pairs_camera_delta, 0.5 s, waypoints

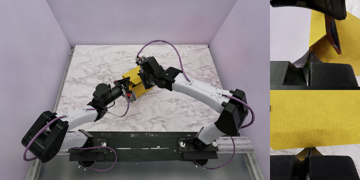R 52 -39 783, -34 -13 93, 85 -46 25, 0. L -33 -59 771, 77 -54 35, 28 77 58, 2. Camera 848, 0 -48 -88

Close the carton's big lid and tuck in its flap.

R: position x=-4 y=-13 z=-3 rotation rx=+1.6 ry=-1.2 rz=+1.0 | L: position x=+5 y=+4 z=-3 rotation rx=+0.5 ry=+0.8 rz=+1.4 grip=-2
